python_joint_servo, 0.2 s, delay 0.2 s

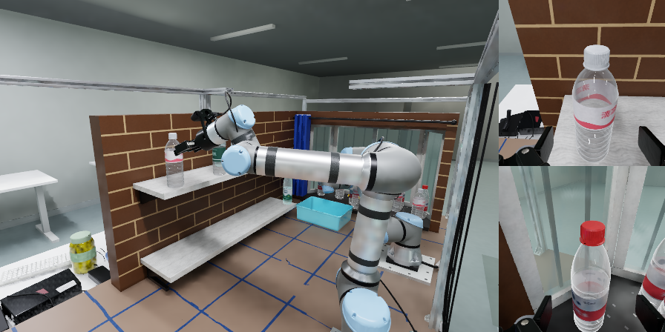R joints 49 -46 85 -191 -111 12, 678 -919 213, 38 -82 -42, -91 -41 -1, 88. L joints -64 -84 -92 -32 70 11, 658 437 610, 90 4 -42, 5 -100 -1, 88. Camera -125 1032 774, 61 -76 -22, -78 -62 0
right.servo_j([0.854, -0.797, 1.482, -3.341, -1.938, 0.208])
right.gripper.move(0.088)
left.servo_j([-1.124, -1.465, -1.610, -0.555, 1.214, 0.183])
left.gripper.move(0.088)

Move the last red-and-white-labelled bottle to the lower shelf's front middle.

right.servo_j([0.853, -0.797, 1.484, -3.342, -1.938, 0.207])
left.servo_j([-1.198, -1.663, -1.503, -0.452, 1.281, 0.147])
